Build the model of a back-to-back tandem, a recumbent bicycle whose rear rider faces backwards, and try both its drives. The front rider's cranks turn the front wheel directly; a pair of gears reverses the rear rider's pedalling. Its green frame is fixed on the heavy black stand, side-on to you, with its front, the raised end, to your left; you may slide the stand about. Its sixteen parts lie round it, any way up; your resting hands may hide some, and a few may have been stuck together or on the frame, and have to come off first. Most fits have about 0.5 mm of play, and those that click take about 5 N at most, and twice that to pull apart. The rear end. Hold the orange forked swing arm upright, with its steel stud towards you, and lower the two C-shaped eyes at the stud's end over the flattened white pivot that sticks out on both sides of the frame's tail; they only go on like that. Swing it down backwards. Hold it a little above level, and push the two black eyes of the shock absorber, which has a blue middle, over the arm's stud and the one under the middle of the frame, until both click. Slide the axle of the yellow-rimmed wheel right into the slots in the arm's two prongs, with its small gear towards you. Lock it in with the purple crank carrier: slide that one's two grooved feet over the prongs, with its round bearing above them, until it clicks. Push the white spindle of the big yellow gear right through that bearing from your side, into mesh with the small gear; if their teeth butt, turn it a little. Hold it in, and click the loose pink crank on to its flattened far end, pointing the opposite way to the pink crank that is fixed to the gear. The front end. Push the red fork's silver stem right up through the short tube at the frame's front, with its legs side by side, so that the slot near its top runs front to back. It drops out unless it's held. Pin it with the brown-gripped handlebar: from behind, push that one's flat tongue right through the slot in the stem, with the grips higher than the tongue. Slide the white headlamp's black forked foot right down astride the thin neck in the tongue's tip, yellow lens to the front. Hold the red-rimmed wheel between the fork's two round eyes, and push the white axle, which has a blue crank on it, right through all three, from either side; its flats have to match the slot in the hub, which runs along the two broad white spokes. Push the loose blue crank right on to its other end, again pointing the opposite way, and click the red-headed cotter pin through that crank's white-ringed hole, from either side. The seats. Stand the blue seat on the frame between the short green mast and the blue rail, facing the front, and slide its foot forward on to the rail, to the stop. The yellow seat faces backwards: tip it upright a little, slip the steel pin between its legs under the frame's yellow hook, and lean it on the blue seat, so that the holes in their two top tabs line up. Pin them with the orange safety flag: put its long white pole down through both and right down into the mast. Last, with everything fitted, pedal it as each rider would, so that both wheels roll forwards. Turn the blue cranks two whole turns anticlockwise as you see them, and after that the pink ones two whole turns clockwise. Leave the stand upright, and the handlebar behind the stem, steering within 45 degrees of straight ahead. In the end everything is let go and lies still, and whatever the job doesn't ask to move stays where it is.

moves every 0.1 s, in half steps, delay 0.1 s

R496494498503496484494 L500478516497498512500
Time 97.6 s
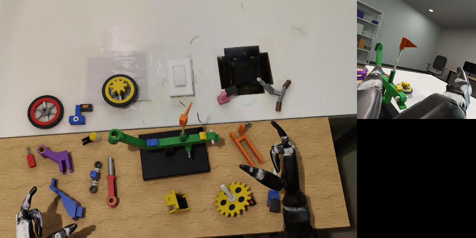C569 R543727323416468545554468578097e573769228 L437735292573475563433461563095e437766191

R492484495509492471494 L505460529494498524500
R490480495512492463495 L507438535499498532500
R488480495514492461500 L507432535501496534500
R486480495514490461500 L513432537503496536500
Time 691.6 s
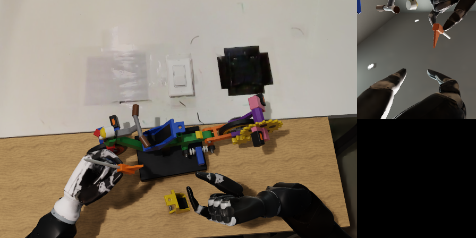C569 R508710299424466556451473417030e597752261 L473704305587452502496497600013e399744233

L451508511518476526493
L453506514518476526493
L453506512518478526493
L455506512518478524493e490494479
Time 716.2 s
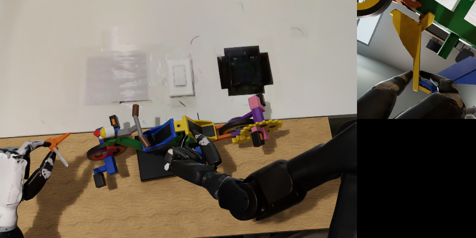C569 R507731331489514598415549483008e577675304 L441703315568523569470422555013e386730221

R504502502
R504502502
R504502502
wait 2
R502502502500502498522
R502502502500502498522
R502502500500500498510
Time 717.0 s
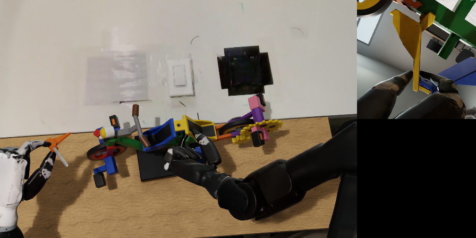C569 R509733333491514599416552485016e577675304 L441703315568523569470422555013e386730221

R491494491
R493494493
R492496495
R494496495
R496496498
hold
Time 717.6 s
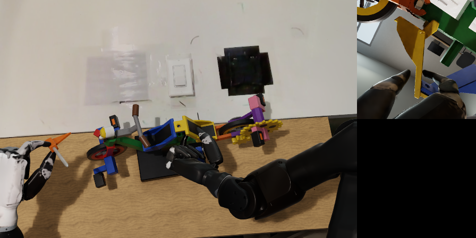C569 R509733332491514599416552485017e576675304 L441703315568523569470422555013e386730221

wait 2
R501498486
R502496474
R503498472
R502500482
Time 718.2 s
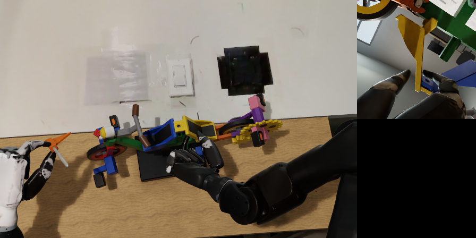C569 R509732329490514599415551485017e576675304 L441703315568523569470422555013e386730221

R501500486e486490501
R501500486e486488501
R501498484
R501498484
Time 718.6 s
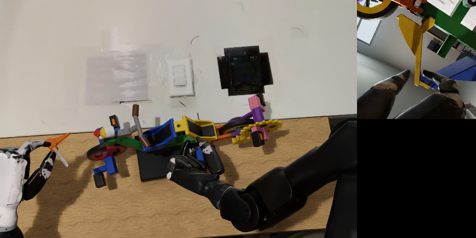C569 R509731326490514599415551484017e575674304 L441703315568523569470422555013e386730221

R501500484
R501500486
R501502492
hold
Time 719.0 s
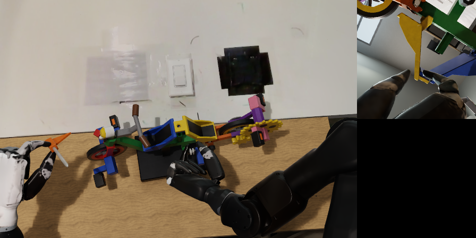C569 R509731324490514598415551484017e574674305 L441703315568523569470422555013e386730221

hold
hold
R506502476496502502500 L506494503504502516492
R510502455494502503500 L512488505509506531492
R506504458483502514500 L515480507513508537492
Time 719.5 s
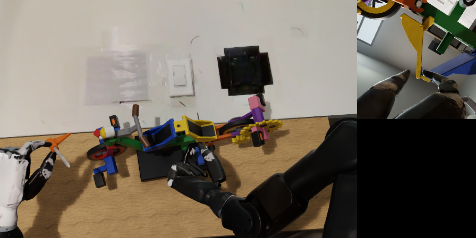C569 R510730321491514599415550485017e574674305 L442703315567526569476419554013e385728222

R502506476473504526500 L517478510513508537492
R507498495473506530500 L521478512513508537492e493474529
R514494501475510530500 L523478514513508537492e497480532
R517486510477512530500 L527476517513506535492
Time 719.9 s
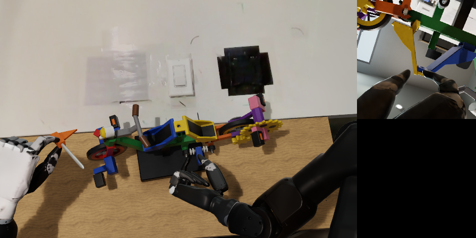C569 R509730316489528595408533480017e579676304 L446701316562538568502412548013e383721227

R519484512477512532500 L532474519515506536492
R522480518479516532500e574528477 L540476520515506536492
R526480523479518530500e575536475 L544478522515506536492
R530482525477518532500 L550480523517504536492e518494560
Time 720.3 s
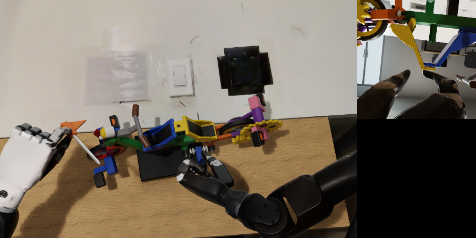C569 R511726317488540591402508483018e590679301 L452697320553547570525412539013e383717235

R534482527479518532500 L552482525517502536492e524500563
R535478531481518530500 L558484524517502532492
R535478531481518530500e559536467 L558486522519502532492
R535476529481520530500e559546465 L558488520517500532492
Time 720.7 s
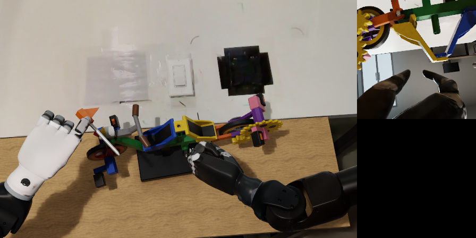C569 R515721321486551585401485493018e601682296 L460696325539551577548418531013e386715246

R540486526479518532500 L558490520517498534492
R540490522479516532500 L559488518519498532492e538498562
R542486524479518530500 L559488516521498532492e543502560
R540480522481516532500e544540462 L559490512521498530492
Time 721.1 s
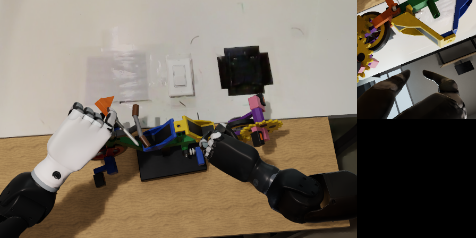C569 R520716325482559578407463507018e611688290 L469695330523549584566428524013e392713257

R538478520483514533500e544550458 L557490511519496530492
R543492514481512534500 L555490509521496530492
R543498512481512534500 L556488507523496530492
R547492512483512535500 L554492505521496530492
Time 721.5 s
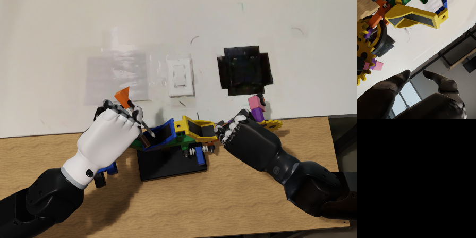C569 R526711328472563572420443519018e618695283 L478694333508539592579442518013e399712267

R545486510483510535500e535542453 L554492505521496530492
R547488508485512535500e533548451 L552494503523496530492
R546494504485510535500 L550496501523496530492
R546498500485508535500 L549500497523496528492
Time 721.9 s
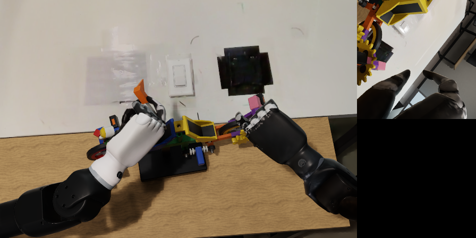C569 R532705329459561568438427529018e624701275 L486693335496525597589458515013e407709275

R550496503485510535500 L549500497525496528492
R552494503486510537500 L547506494523496530492
R550496501486510537500 L545510496523496530492
R552500501486510537500e511560445 L543516496523496530492e534472527
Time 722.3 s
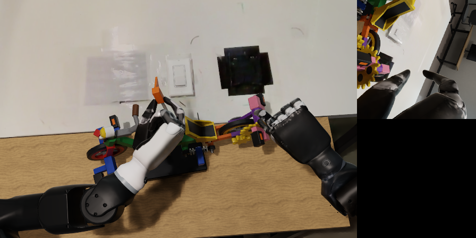C569 R540701329446554565460416537018e628708266 L494693335487505599596475514013e414708280

R550500499488508539500e507564446 L541524496521496530492e534466527
R549506497488506539500 L534528497521494532492
R547510496486506537500 L530532499521494532492
R549508497488506537500e491566449 L522526498512498519492
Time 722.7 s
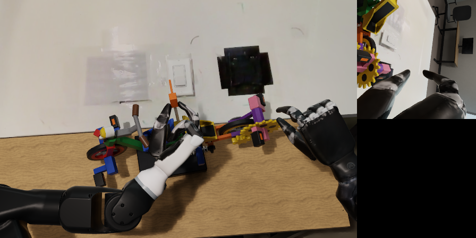C569 R549697328436542564485411544018e630718257 L500697335484486598599494516013e420704285

R547506496490506537500e483574450 L510512499503500506492e511464513
R530514499490504525500 Le507454511
R524516498492502521500 L504494500
R524506496494502524500e481546472 L500496502
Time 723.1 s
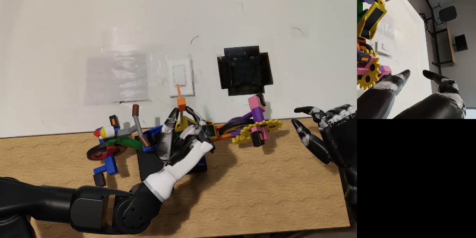C569 R556697327429530563506413549018e627728249 L503700334485482597599499515013e423700287

R528504499494504524500e476550474
R518508500494502518500 Le504474504
R514510499495502514500 Le503472506
R516506500497502516500
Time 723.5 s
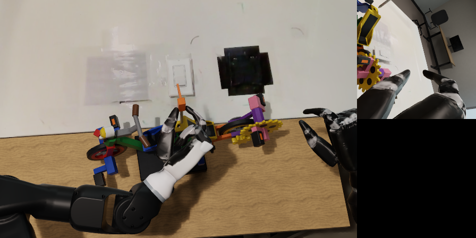C569 R560696327427523564517415550018e625734246 L503700334485482597599499515013e423698287

R516506500497502516500e477534484
R518506500496502518500e475538484
R516506500496500518500
R512508499497500510500
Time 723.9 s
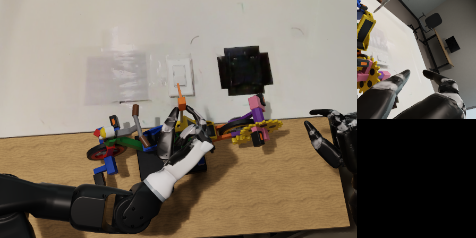C569 R563696327425516564526418551018e622739244 L503700334485481597599499515013e424697288

R506506501
R504504500
R504502502
hold
hold
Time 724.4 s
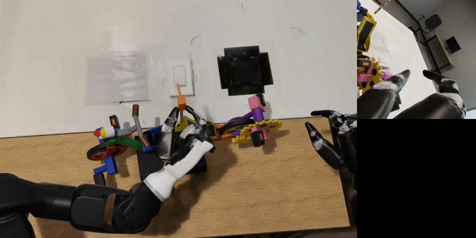C569 R564697327424515564528420552018e621740243 L503700334485482597599499515013e424696288

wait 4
L498506498
L496510498502500502492
L496512498
L498510498
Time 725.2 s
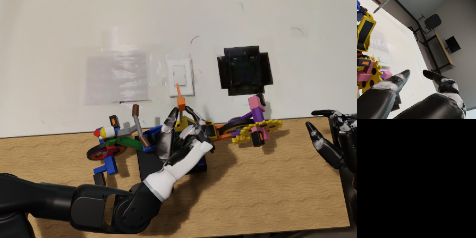C569 R564697327425515564528420552018e621740243 L502700334485481597599500516013e424696288

L500512498
L500510500
L502506500
hold
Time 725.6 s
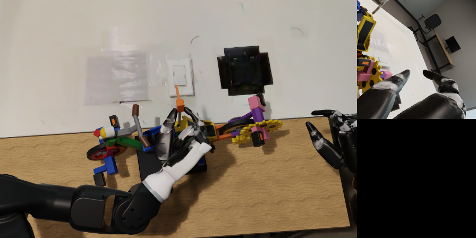C569 R564697327425515564528420552018e621740243 L502702334484481597599500516013e423698287

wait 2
L502506496502502498492
L503512494502504498492
L500514496
L500508498
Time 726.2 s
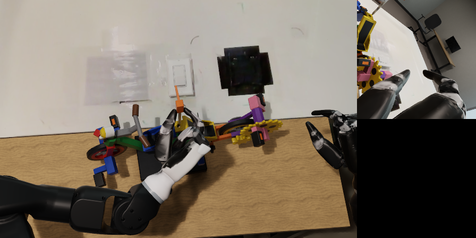C569 R564697327425515564528420552018e621740243 L502702334485479597599499515013e423699287

hold
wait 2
L502504500
L502508500
L500512502
